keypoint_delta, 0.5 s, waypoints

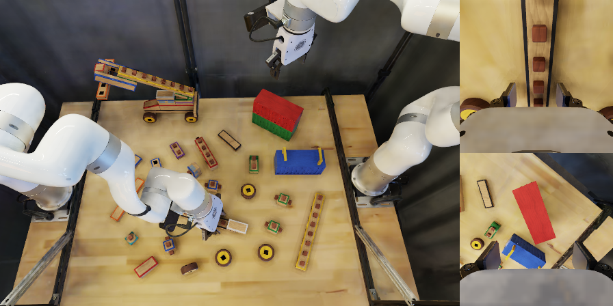R 154 671 600, 0 100 0, 81 0 59, 89. L -56 970 222, 25 97 -8, 28 0 96, 56. Camera 988, -2 90 44, 100 2 0

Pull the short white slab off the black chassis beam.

L500509500499500496501500505
